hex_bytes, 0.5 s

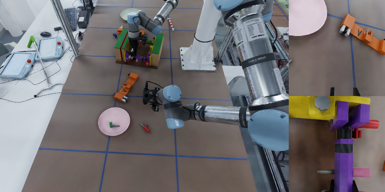R -81 962 1054, 1 98 -21, -21 -20 -96, 31. L 45 902 602, -26 86 44, 6 -44 90, 36. Camera 1026, 0 82 58, 100 0 0

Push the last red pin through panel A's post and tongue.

800800800800800800FFE7E36BB7957D584D93D965
